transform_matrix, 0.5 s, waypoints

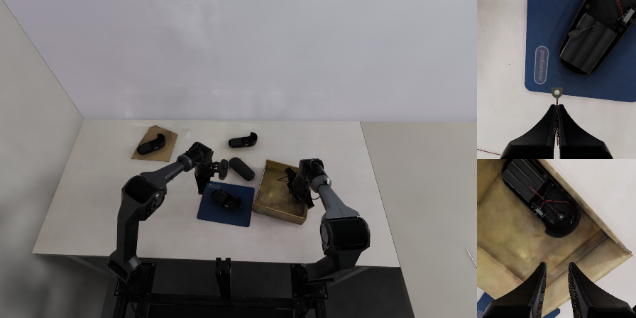R 285 -261 120, 9 3 -100, -88 -46 -9, 22. L 347 92 72, -1 4 -100, -100 2 1, 0. Camera -166 -36 1053, 54 -1 -84, 2 -100 2
right matrix: 0.463 -0.882 0.086 0.285 -0.886 -0.462 0.031 -0.261 0.013 -0.091 -0.996 0.120; gripper: 0.022
left matrix: -0.016 -1.000 -0.009 0.347 -0.999 0.015 0.036 0.092 -0.036 0.010 -0.999 0.072; gripper: 0.000

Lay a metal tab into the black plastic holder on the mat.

right matrix: 0.463 -0.882 0.086 0.285 -0.886 -0.462 0.031 -0.261 0.012 -0.091 -0.996 0.120
left matrix: -0.443 -0.895 0.045 0.289 -0.895 0.445 0.030 -0.010 -0.047 -0.027 -0.999 0.077
